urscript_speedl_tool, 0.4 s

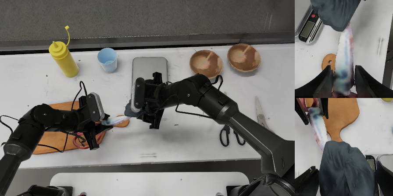R -26 669 263, -56 82 14, 5 -14 99, 74. L -135 707 217, 60 77 21, 30 3 -95, 27. Camera 863, -1 92 39, 100 1 0

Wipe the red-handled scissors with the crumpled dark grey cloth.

speedl(in_tool([-0.047, 0.018, -0.029, 0.01, -0.01, 0.00]), a=5) # right
rq_move(171) # right
speedl(in_tool([0.001, 0.001, 0.000, 0.00, 0.00, 0.01]), a=5) # left
rq_move(255) # left
